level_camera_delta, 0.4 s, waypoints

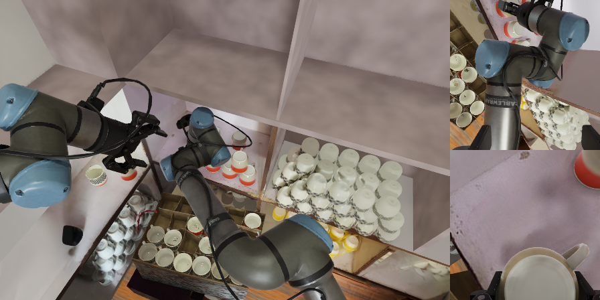R -132 939 734, -19 93 30, 83 0 55, 68. L -171 542 430, 52 77 36, 58 -63 52, 87. Camera 1002, 0 78 62, 100 0 0

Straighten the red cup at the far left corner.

R504506502500500500476 L500500500500500500501
